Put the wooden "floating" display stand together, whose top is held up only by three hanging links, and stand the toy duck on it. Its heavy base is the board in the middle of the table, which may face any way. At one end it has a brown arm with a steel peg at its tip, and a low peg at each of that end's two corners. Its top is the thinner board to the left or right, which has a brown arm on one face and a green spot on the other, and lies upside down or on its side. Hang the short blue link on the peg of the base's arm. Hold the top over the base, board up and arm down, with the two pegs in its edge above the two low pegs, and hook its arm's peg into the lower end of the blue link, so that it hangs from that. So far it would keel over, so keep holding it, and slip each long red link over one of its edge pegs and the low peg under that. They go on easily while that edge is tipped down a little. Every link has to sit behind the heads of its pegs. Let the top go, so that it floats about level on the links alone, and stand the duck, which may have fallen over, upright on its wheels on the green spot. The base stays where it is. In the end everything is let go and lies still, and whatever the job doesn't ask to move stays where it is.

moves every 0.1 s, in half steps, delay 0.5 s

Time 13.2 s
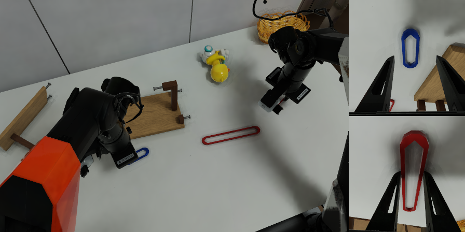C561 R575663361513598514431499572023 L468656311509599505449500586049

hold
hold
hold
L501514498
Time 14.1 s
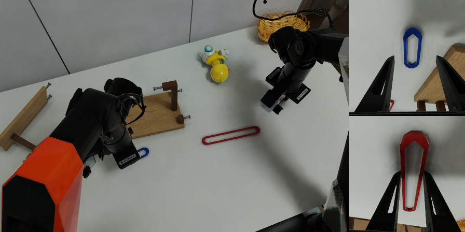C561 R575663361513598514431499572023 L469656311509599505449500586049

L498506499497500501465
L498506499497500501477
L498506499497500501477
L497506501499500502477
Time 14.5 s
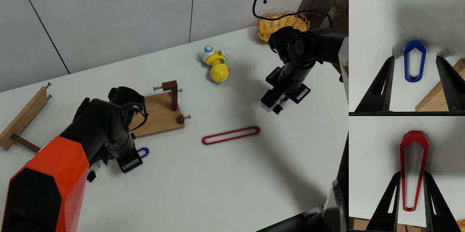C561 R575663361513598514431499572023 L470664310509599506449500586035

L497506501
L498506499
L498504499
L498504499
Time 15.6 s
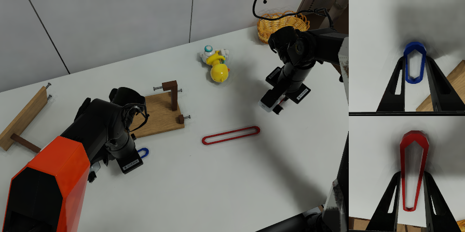C561 R575663361513598514431499572023 L469663309508600503449502586023

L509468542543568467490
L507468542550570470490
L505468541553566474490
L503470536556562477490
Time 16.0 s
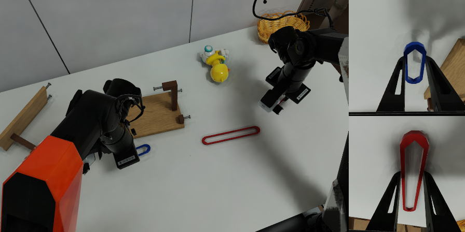C561 R575663361513598514431499572023 L471657312517598506465500594023

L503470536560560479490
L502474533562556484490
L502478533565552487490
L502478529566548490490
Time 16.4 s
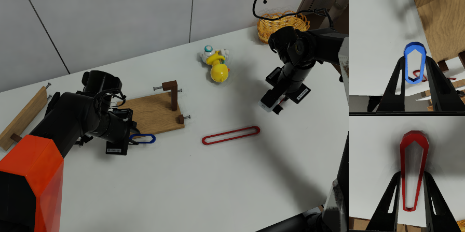C561 R575663361513598514431499572023 L475652321548585520519468593023

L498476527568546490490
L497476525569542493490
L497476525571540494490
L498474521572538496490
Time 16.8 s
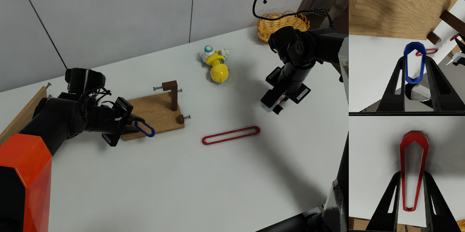C561 R575663361513598514431499572023 L476648328567569527544433560023

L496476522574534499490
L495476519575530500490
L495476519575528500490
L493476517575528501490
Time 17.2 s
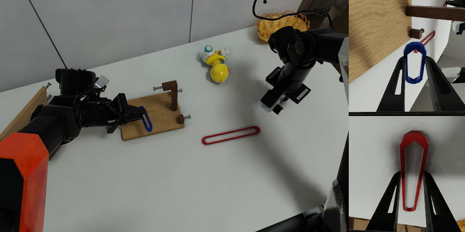C561 R575663361513598514431499572023 L478645333581550531551414503023

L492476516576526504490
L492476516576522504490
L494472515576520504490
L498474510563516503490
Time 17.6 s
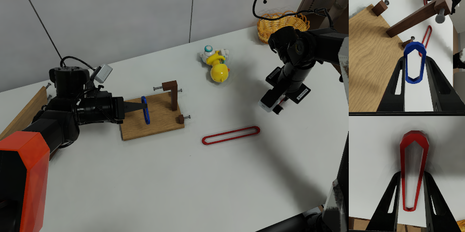C561 R575663361513598514431499572023 L478640338590530531543432440023

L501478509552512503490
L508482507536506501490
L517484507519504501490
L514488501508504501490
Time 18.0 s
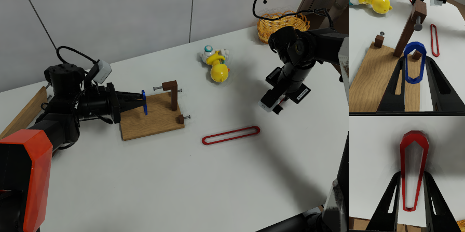C561 R575663361513598514431499572023 L478638340594518528532470410023

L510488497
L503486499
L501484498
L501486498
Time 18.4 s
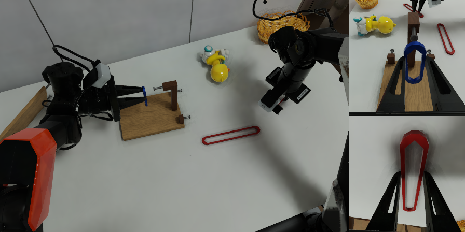C561 R575663361513598514431499572023 L478635342596512526527499404023

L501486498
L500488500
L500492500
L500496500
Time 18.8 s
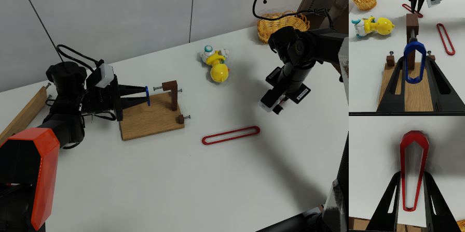C561 R575663361513598514431499572023 L480636343596512525525500403023

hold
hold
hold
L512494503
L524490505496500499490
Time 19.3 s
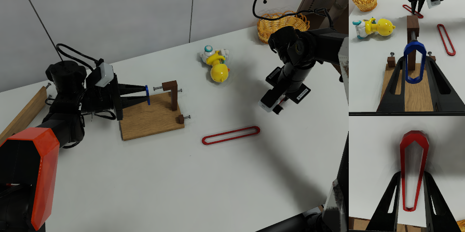C561 R575663361513598514431499572023 L480635343596512525525501403023

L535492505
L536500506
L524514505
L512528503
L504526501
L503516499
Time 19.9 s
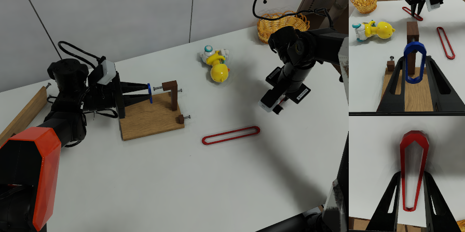C561 R575663361513598514431499572023 L482633343596511525525500403023

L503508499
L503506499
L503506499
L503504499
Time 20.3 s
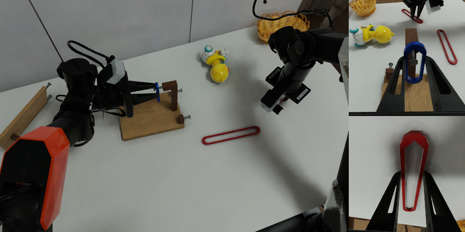C561 R575663361513598514431499572023 L486634344596511525524502403023

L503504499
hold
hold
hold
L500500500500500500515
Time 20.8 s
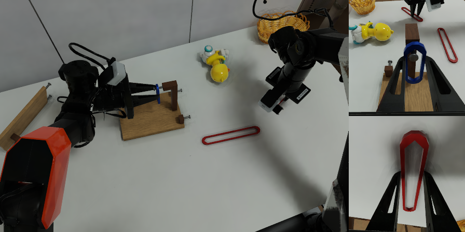C561 R575663361513598514431499572023 L486635344596511524525501403023

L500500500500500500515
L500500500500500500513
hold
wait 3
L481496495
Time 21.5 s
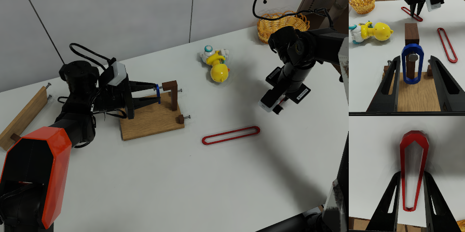C561 R575663361513598514431499572023 L487636344596511525525500403037

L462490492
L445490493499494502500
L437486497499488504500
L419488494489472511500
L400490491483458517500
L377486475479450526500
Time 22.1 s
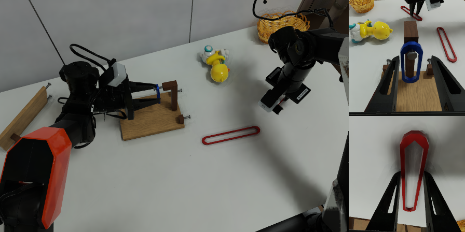C561 R575663361513598514431499572023 L486636343596512524524500403037

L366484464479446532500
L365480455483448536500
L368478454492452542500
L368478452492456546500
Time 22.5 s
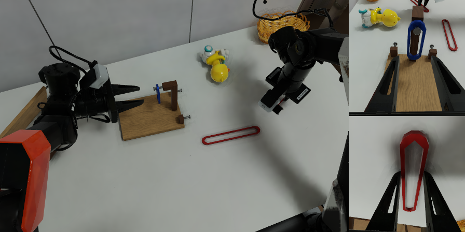C561 R575663361513598514431499572023 L473636342592519535536496407037

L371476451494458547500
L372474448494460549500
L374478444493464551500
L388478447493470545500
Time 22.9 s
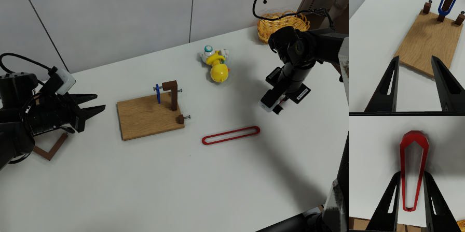C561 R575663361513598514431499572023 L445636335561549562571500430037

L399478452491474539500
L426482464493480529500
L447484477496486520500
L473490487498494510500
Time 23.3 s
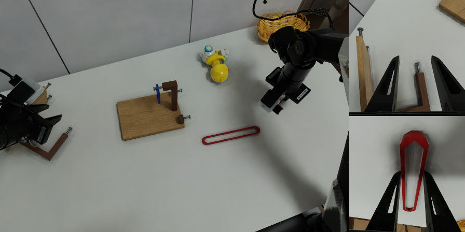C561 R575663361513598514431499572023 L419634326521568570583526451037

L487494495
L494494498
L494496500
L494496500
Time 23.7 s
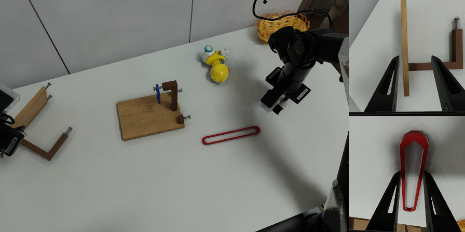C561 R575663361513598514431499572023 L404632318495574567582542460037

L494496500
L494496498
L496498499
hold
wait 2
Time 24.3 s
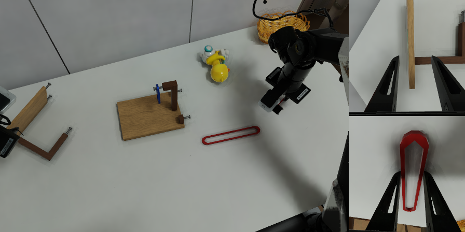C561 R575663361513598514431499572023 L403631318494574567582542461037

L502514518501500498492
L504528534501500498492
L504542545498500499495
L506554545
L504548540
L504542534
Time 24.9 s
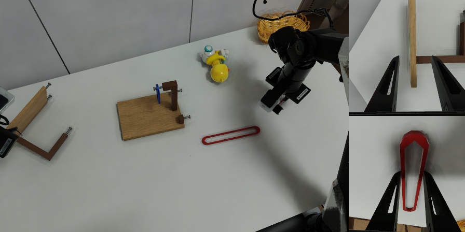C561 R575663361513598514431499572023 L403630318493573568582543461034

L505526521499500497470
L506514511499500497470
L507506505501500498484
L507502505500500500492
